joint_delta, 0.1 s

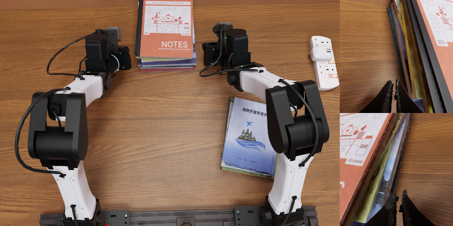R joints 11 125 74 12 -14 12, 545 -101 65, 72 39 -57, 25 -92 -31, 3. L joints -5 121 69 15 16 -10, 539 167 65, 74 -33 -58, -18 -94 30, 2. Camera 32 35 897, 32 -1 -95, -3 -100 0

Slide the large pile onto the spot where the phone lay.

R506522511494524511499 L494532519498506499499
